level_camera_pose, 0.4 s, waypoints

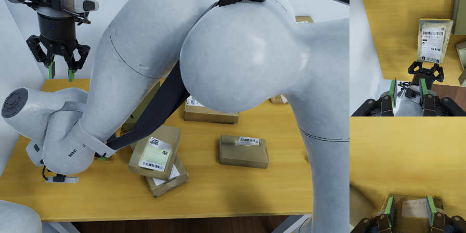R -249 682 407, 18 96 20, -98 18 6, 56. L -289 420 500, -22 97 -11, 98 22 -1, 41. Camera 716, 1 76 65, 100 -1 0
R438670352518596520402518506056 L428605375478597489598522499041

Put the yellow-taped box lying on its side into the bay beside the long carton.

R437671366520595522402519507056 L420587374485598488599515497049
